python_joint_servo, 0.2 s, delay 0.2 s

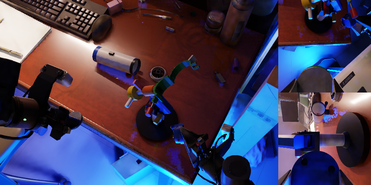R joints 34 73 13 47 -2 82, 291 -98 107, 78 58 -24, -12 -23 -97, 56. L joints -10 78 96 -82 30 12, 259 168 287, 26 -55 -79, -53 -77 36, 41. Camera 2 -4 879, 48 4 -88, 2 -100 -3
right.servo_j([0.600, 1.271, 0.228, 0.821, -0.032, 1.429])
right.gripper.move(0.056)
left.servo_j([-0.175, 1.356, 1.671, -1.430, 0.523, 0.203])
left.gripper.move(0.041)

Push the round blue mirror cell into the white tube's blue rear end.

right.servo_j([0.808, 1.226, 0.178, 0.935, 0.080, 1.785])
right.gripper.move(0.015)
left.servo_j([-0.175, 1.356, 1.671, -1.431, 0.523, 0.203])
left.gripper.move(0.000)
